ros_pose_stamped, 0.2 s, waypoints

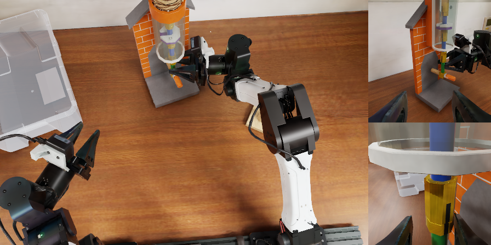R 490 22 153, 5 100 0, 100 -5 1, 36. L 264 218 270, 86 -51 -3, -51 -86 0, 40. Camera 23 29 893, 37 -3 -93, -8 -100 0
right_pose: {position: {x: 0.4900, y: 0.0222, z: 0.1527}, orientation: {x: -0.507, y: -0.492, z: -0.516, w: 0.486}}
right_gripper: {position: 0.0358}
left_pose: {position: {x: 0.2640, y: 0.2185, z: 0.2698}, orientation: {x: 0.692, y: -0.190, z: 0.671, w: 0.187}}
left_gripper: {position: 0.0395}

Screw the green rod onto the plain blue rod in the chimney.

right_pose: {position: {x: 0.4932, y: 0.0240, z: 0.1441}, orientation: {x: -0.513, y: -0.489, z: -0.509, w: 0.488}}
right_gripper: {position: 0.0368}
left_pose: {position: {x: 0.2641, y: 0.2183, z: 0.2695}, orientation: {x: 0.692, y: -0.190, z: 0.670, w: 0.188}}
left_gripper: {position: 0.0397}
